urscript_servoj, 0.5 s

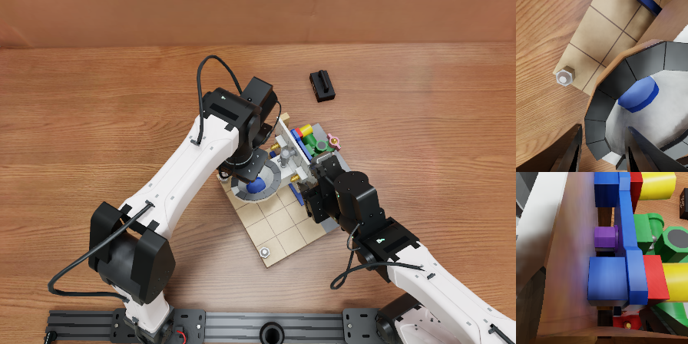R joints 29 64 28 -1 0 1, 293 -85 132, 69 38 -62, 48 -88 0, 56. L joints -29 107 97 -80 1 -3, 302 70 160, -1 -1 -100, -47 -88 1, 33. Camera 25 33 888, 36 0 -93, 0 -100 0
servoj([0.5052, 1.1227, 0.4927, -0.0254, 0.0000, 0.0089]) # right
rq_move(101) # right
servoj([-0.5080, 1.8762, 1.6933, -1.3891, 0.0131, -0.0459]) # left
rq_move(165) # left

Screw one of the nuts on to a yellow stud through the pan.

rq_move(118) # right
servoj([-0.4981, 1.8668, 1.7386, -1.4181, 0.0106, -0.0449]) # left
rq_move(163) # left
